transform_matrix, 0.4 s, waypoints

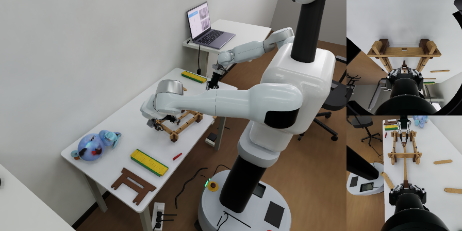R 454 -317 51, 10 49 -87, 98 -20 0, 22. L 509 -19 52, -13 -69 -71, 98 -18 0, 25. Camera -2 800 962, 41 -62 -67, -84 -55 0
right matrix: 0.168 0.981 0.101 0.454 0.849 -0.196 0.490 -0.317 0.500 0.004 -0.866 0.051; gripper: 0.022
left matrix: 0.131 0.983 -0.130 0.509 0.696 -0.185 -0.694 -0.019 -0.706 0.000 -0.708 0.052; gripper: 0.025

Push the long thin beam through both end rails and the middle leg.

right matrix: 0.168 0.980 0.102 0.462 0.850 -0.196 0.488 -0.275 0.499 0.004 -0.867 0.052; gripper: 0.000
left matrix: 0.131 0.983 -0.130 0.510 0.696 -0.185 -0.694 -0.018 -0.706 0.001 -0.708 0.053; gripper: 0.000
